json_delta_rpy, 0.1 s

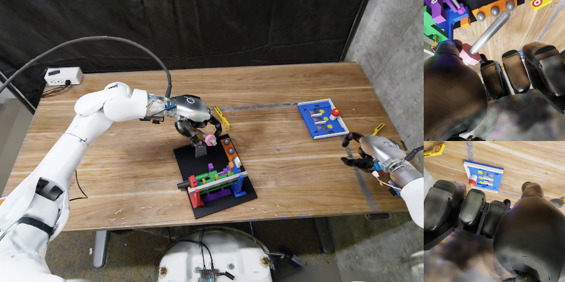R 418 -408 175, 39 25 -89, -89 36 -29, 32, tips -19 -145 239, -18 -187 241, 3 -143 142, 23 -147 143, 40 -148 124. L 494 -1 192, -24 -30 -92, 57 -81 12, 32, tips -44 146 232, -44 188 232, -19 151 138, 1 153 133, 18 163 120. Camera 34 36 875, 55 -5 -83, -10 -100 0

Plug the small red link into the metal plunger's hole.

{"right": {"position": {"x": -2.5, "y": -13.2, "z": -4.0}, "rotation": {"roll": -1.9, "pitch": 0.6, "yaw": 0.1}, "grip": 0.33}, "left": {"position": {"x": -0.1, "y": 0.4, "z": -6.4}, "rotation": {"roll": 2.1, "pitch": -1.7, "yaw": -0.6}, "grip": 0.00}}
